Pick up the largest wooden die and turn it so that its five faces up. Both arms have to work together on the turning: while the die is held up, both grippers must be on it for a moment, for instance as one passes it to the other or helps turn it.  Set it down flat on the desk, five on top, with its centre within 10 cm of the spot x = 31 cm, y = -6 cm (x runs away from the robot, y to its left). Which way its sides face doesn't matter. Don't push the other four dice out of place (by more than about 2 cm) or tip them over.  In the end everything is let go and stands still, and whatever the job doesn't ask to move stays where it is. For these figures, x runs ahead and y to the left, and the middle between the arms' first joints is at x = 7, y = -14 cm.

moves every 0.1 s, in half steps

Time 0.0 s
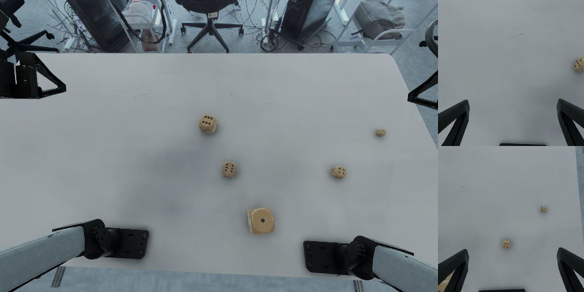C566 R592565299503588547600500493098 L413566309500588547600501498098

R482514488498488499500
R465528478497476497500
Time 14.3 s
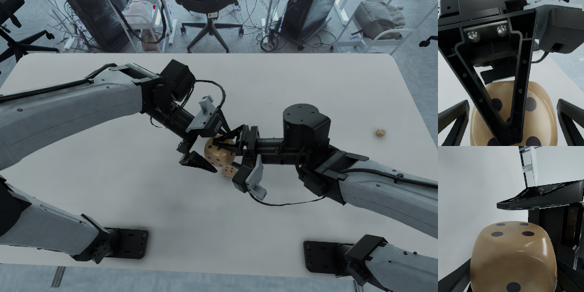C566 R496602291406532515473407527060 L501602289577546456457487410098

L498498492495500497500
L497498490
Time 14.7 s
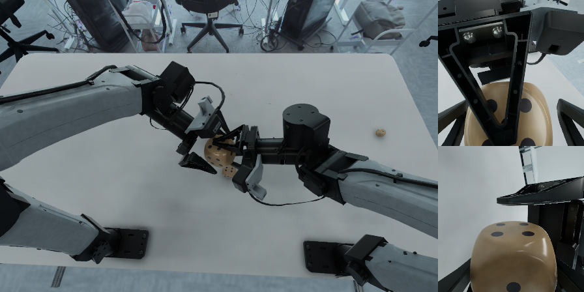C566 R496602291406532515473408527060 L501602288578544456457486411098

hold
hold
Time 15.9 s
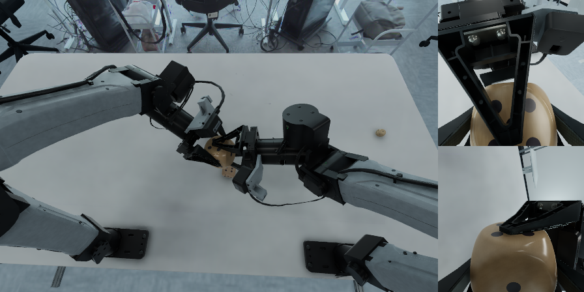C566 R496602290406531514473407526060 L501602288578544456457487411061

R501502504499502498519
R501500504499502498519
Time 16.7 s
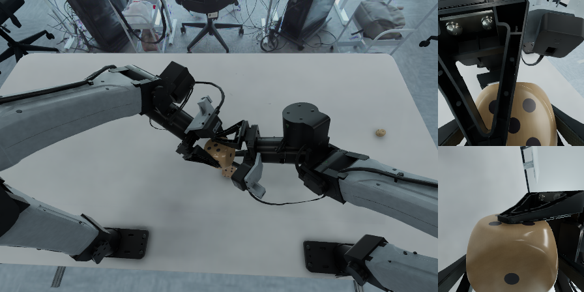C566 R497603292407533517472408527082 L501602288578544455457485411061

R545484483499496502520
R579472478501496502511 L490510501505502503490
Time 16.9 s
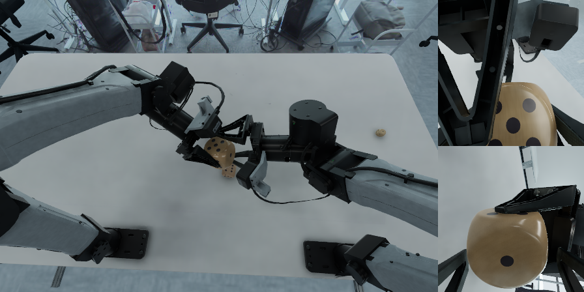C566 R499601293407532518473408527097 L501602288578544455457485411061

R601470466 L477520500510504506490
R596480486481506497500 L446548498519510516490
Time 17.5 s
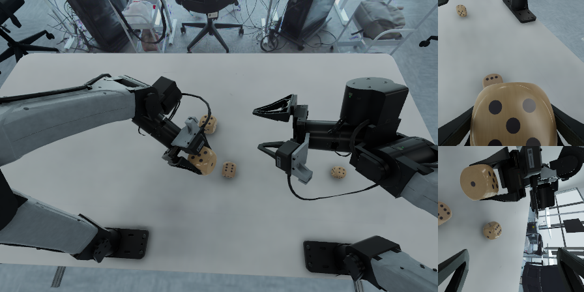C566 R520591299412537530479413545097 L487616286568559457452492413061

R561490556437556499500 L442608499540524533490
R555500543444550499500 L464590506532518525490
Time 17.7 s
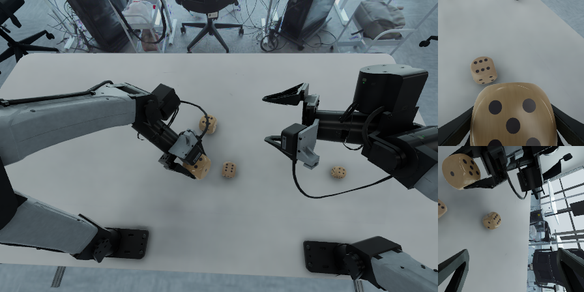C566 R525588304416540537486419557097 L483623285562567459448495414061

R544506532452542499500 L478576510521512517490
R527516513465526499500 L489556513515508510490
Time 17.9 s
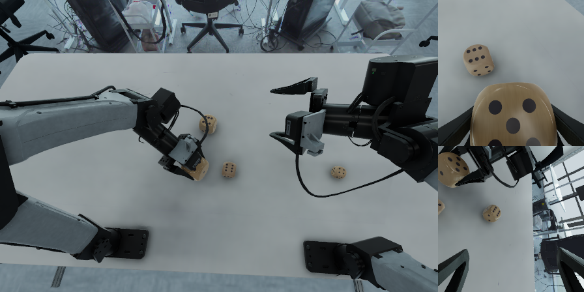C566 R527587306419543540491424564097 L482626286560570461447498415061

R514518505475516499500 L492548508508506508490
R507516502483510498500 L491536505505504509490
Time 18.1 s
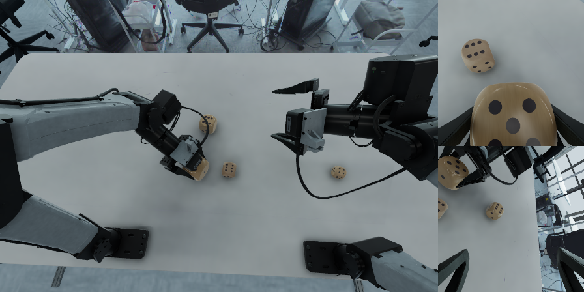C566 R528588306421546540494429570097 L482629287560571462446500416061

R505510503489506499500 L492528502505504509490
R503506503494506500500 L492522500503504510490
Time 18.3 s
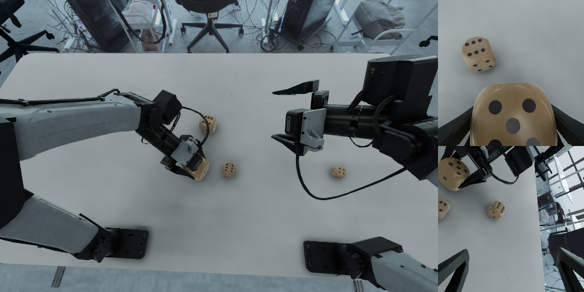C566 R529589306422547540494430571097 L482630287560571463446501416061

R501504504496504501500 L491520498500504508490
R501504504 L491520496500504508490
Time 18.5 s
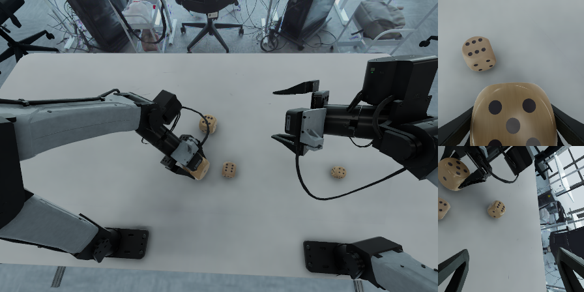C566 R529589306422548540495431572097 L482630287559571463446501416061

L491520496500502508490
L491516498500502508490
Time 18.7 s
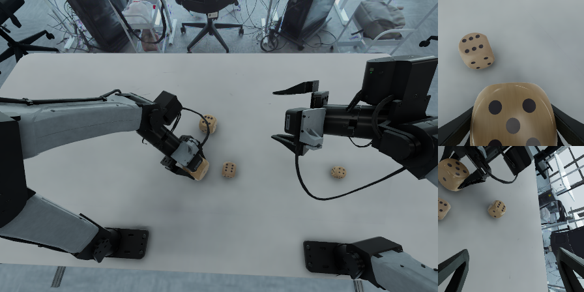C566 R529590307422548540495431573097 L482632287558572463446500416061

L495510497500502506490
L498506499
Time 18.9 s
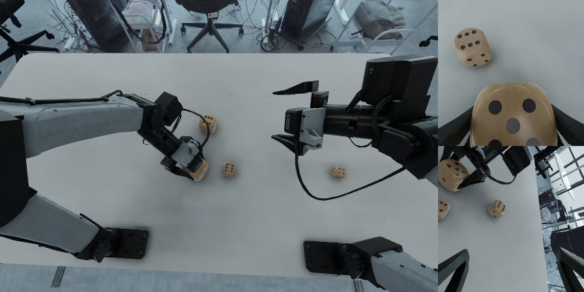C566 R529590307422548540495432573097 L481633287557573462445499416061

hold
hold
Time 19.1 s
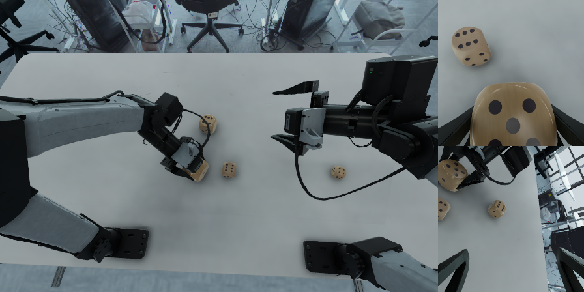C566 R529590307422548541496432573097 L481633287556573462445499416061

hold
hold
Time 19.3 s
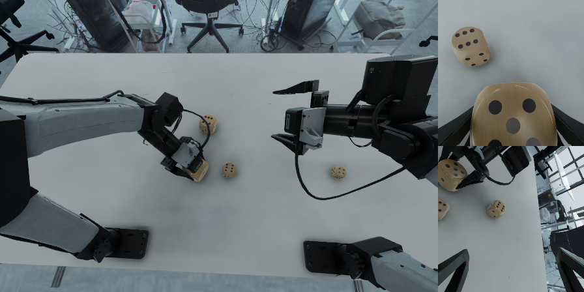C566 R529589307422548541496431572097 L481633287556573462445499416061

hold
hold
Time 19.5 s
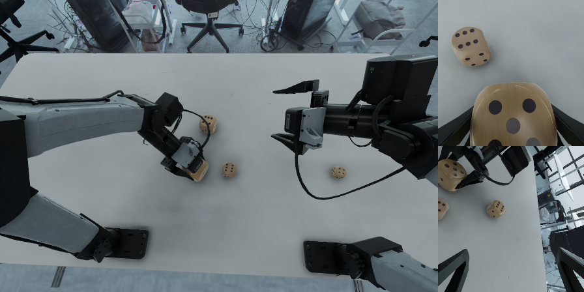C566 R529589307422548541496431572097 L481633287556573462445499416061

hold
L501498502500500500524
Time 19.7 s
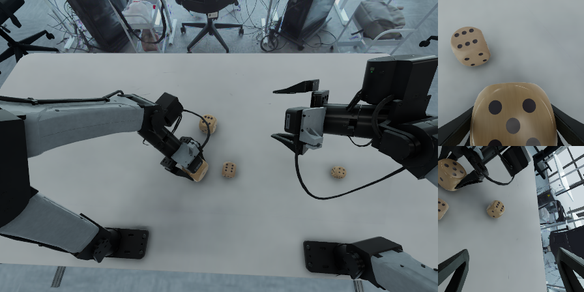C566 R529589307422548541496431572097 L481633286556573462445498416061

L501498502500500500524
L501498502502500499521
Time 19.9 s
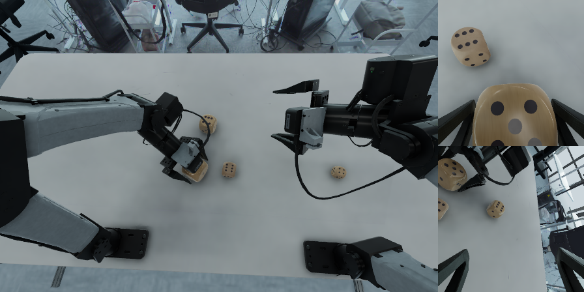C566 R529589307422548541496431572097 L481633287556573462445498416083

hold
hold
hold
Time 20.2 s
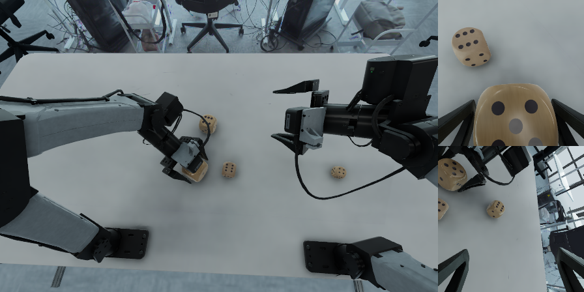C566 R529589307422548541496431572097 L481633287556573462445498416083

L491476507500500500515
L485450512500500500515
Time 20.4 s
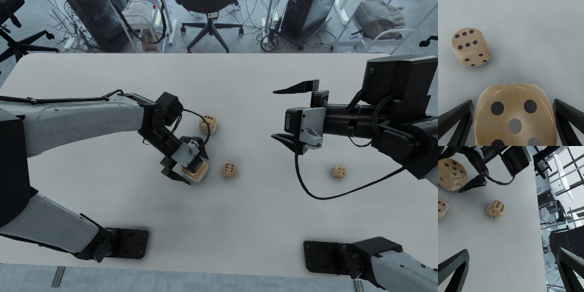C566 R529589307422548541496431572097 L481632287556573461445498417093

L470408521502500499509
L459378526
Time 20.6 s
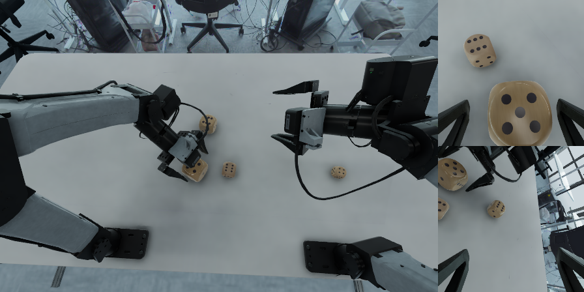C566 R529590307422548541496431572097 L480625290557573462445500417097

L457380516
L459400503
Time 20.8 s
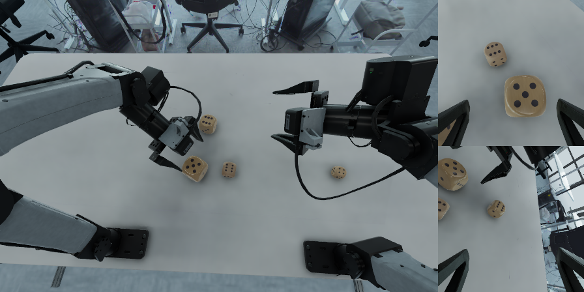C566 R529590307422548541496431572097 L478615294558574465446503416098

L469444484491502505500
L478474479491502505500
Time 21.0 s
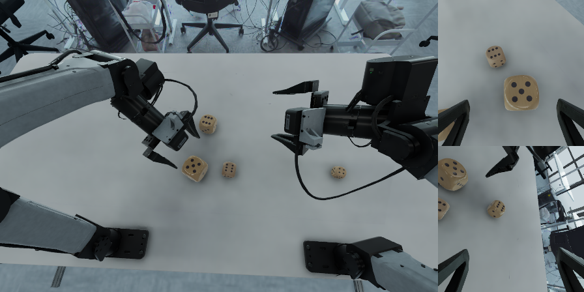C566 R529590307422548541496431572097 L476611293558573463445501416098

L485490481493502504500
L489492491
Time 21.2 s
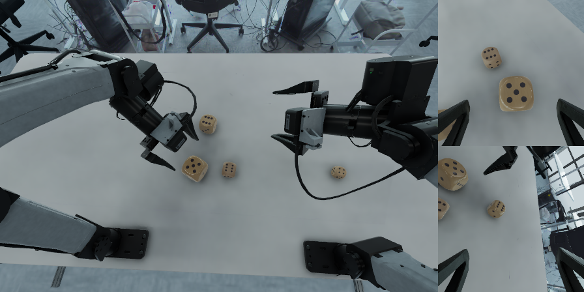C566 R529590307422548541496431572097 L475611292557573462445499417098

L490492494
L491494498
